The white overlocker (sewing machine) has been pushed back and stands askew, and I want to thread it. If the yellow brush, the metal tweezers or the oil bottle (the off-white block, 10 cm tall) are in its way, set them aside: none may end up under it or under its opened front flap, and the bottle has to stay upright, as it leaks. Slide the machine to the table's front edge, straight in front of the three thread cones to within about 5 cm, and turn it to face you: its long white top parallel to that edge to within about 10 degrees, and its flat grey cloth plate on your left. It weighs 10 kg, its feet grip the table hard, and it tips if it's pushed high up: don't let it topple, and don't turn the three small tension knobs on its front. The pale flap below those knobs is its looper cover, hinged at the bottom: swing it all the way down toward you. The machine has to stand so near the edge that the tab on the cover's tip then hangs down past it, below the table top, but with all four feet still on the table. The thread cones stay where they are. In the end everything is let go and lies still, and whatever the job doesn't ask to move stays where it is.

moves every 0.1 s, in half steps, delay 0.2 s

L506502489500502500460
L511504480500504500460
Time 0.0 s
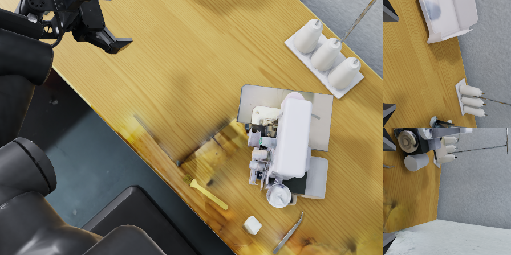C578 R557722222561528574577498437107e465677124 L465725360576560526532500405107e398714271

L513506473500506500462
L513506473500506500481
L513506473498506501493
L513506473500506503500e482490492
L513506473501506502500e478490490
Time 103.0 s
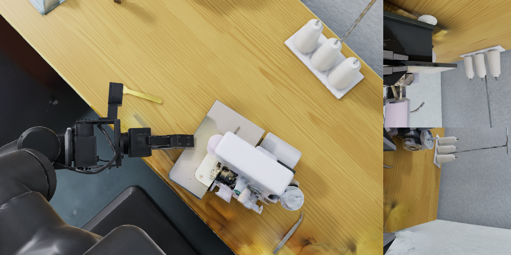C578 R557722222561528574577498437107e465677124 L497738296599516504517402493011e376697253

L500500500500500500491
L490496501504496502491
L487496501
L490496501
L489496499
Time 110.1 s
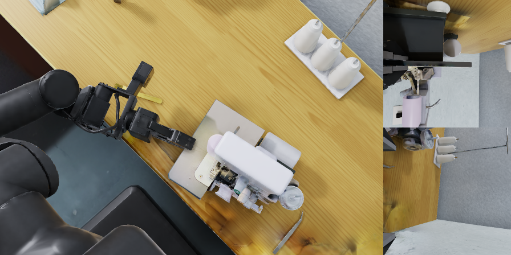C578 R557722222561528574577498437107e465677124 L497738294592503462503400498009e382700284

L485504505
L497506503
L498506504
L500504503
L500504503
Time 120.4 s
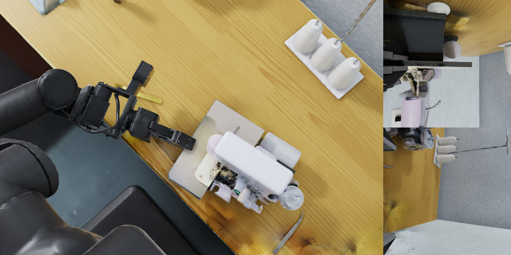C578 R557722222561528574577498437107e465677124 L497738294592506462505400496009e382700283

L528424481499502490492
L539408474502502490492
L546400473505502493492
L551396474509502498492
L558394479510502499492e498496504
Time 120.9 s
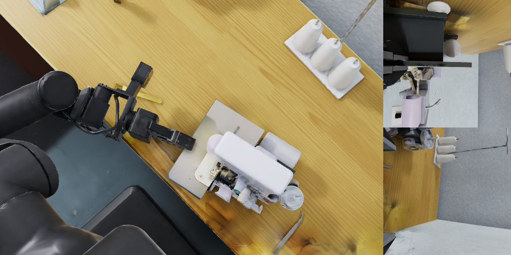C578 R557722222561528574577498437107e465677124 L497738294593503463503400498009e382700283

L500500500500500500493
L500500500500500500493
L497500500
L495502491
L495502491
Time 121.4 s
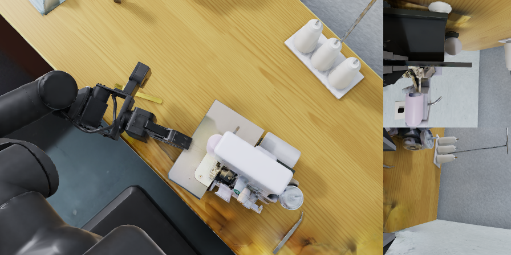C578 R557722222561528574577498437107e465677124 L495738294592499462499400500008e382700283

L495502491
L495502491
L495502491
L495502491498502501522
L495502491498502501522
L498502494500500500517
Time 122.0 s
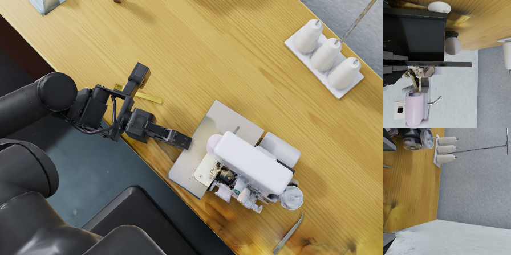C578 R557722222561528574577498437107e465677124 L495738294593499463499400500010e382700282

L500500497500500500505
hold
hold
hold
L500500500500488500500
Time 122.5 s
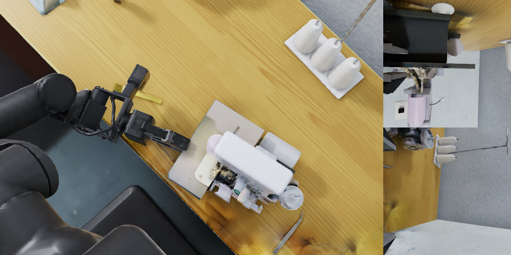C578 R557722222561528574577498437107e465677124 L495738293593499462499400500029e382700281

L500500503500474500500
L497500500497468500500
L496500501498466501500
L497500503500466500500
L497500503500466500500
L497502503498464501500
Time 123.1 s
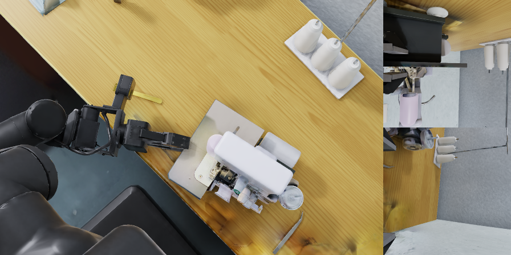C578 R557722222561528574577498437107e465677124 L495738294599499486499400500029e379700265

L497500500498464501500
L497500497498466501500
L497500500499466498500e504484438
L497500500499466498500e504482449
L499502493497468500500
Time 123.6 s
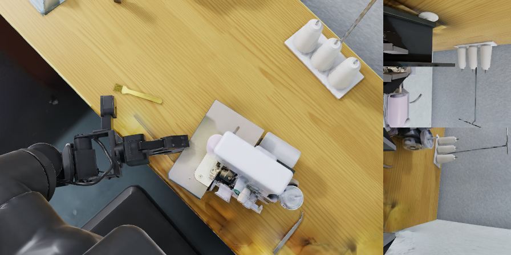C578 R557722222561528574577498437107e465677124 L495738296598500519500400499029e380699242

L500500494497466500500
L500500500498466501500e519490452
L499500498497480500500e502494487
L503500492
hold
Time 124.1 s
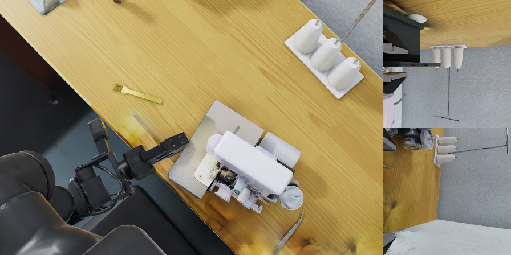C578 R557722222561528574577498437107e465677124 L494738297589500546500400499029e384696229

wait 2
L503500500
L508500501
L510498502503500500500e485508534
L510498502e481508545
L510502496
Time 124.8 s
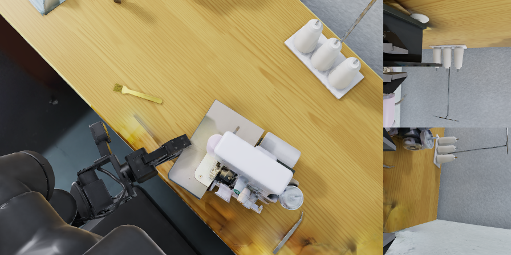C578 R557722222561528574577498437107e465677124 L495738297588500548500400500029e384696230

L509502498
L507502499e489506533
L506500500500500500471e488504532
L505502496500504500471
L502502499500502500483
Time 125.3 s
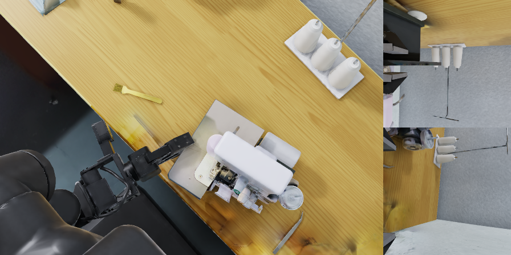C578 R557722222561528574577498437107e465677124 L497738297588500548500400499029e381697237

L502500499500500500493
L500500500500500500492
L500500500500500500493
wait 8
L503488497503502497493
L505476496503502495493
L510466496505502490493
L516456497505504488492e492504531
L526440493513502499493e490500528
L535422488521502509493
L542410493520506504492
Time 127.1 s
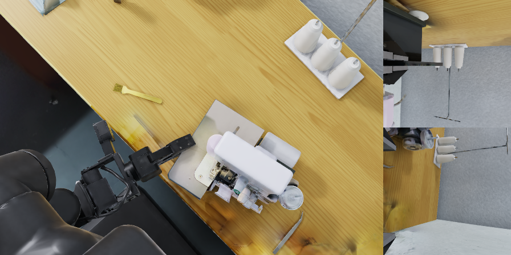C578 R557722222561528574577498437107e465677124 L497738297588501547502400498009e379697241

L552398499523508509492
L560396511520514504492e497512548
L568396523526520515492e492512570
L500500500500500500492
L500500500500500500491
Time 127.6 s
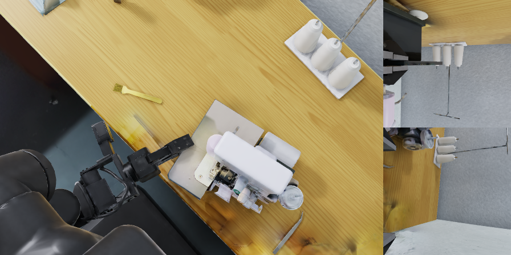C578 R557722222561528574577498437107e465677124 L496738296588497548497400499009e379697242

L497500500
L494502490
L496500490
L495502491
L495502488e498494494
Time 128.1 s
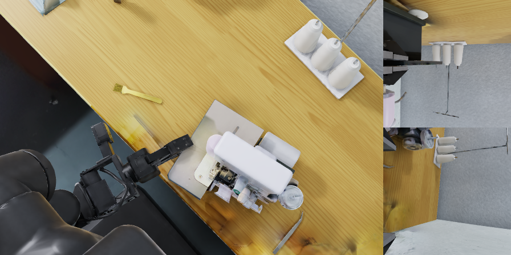C578 R557722222561528574577498437107e465677124 L496738296588496548496400499009e379698241

L501492489500502497491
L505484488
L508478485500504494491
L512470484503504492492e491500521
L512470484503504492492e491500521
L512472484501506492492
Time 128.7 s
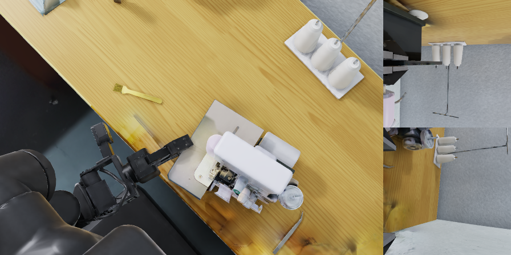C578 R557722222561528574577498437107e465677124 L496738296587497549497400499009e379697241

L512472487501506492492
L512472487502504490492
L514472485502504490492
L514472485502504490492
L512472487503504492492
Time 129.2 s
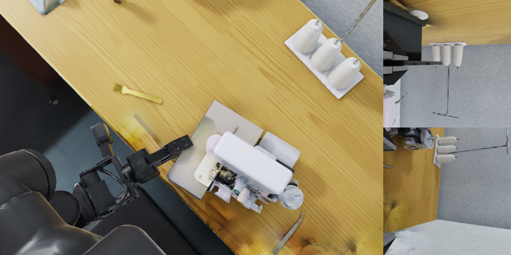C578 R557722222561528574577498437107e465677124 L496738296587497548497400499009e378697244

L512472487503504492492
L515466487502504490492
L518462490502504490492
L519458491504504489492
L520454493505504488492
L522450492506504492492e498502513
L525446489509504495492e496500514
L526442488509504495492
L529438488509506495492
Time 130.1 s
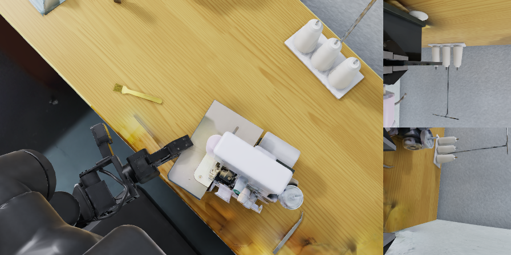C578 R557722222561528574577498437107e465677124 L496738296587499549500400499009e378697245

L500500500500500500492
L500500500500500500492
L495510504
L494510502
L494510502
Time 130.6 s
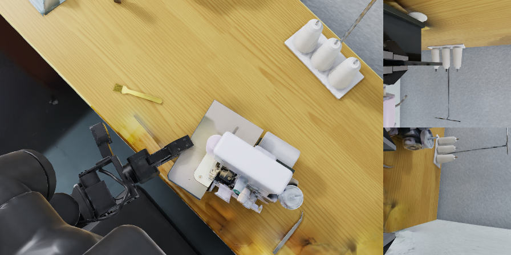C578 R557722222561528574577498437107e465677124 L496738296587501549503400497009e377697246

L494508502
L494508502
L494510502500500503516
L494510502500500503516
L494508502498498501512
hold
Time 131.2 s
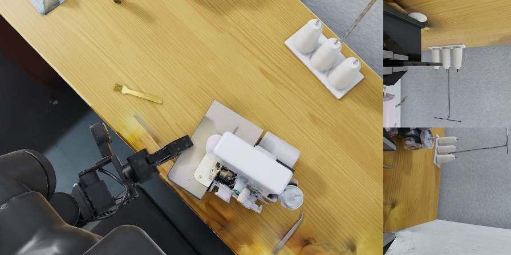C578 R557722222561528574577498437107e465677124 L496738296587502549504400497015e377697246

hold
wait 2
L503498500497506497500
L507498502495514494500
L507496505499510496500
L504496505
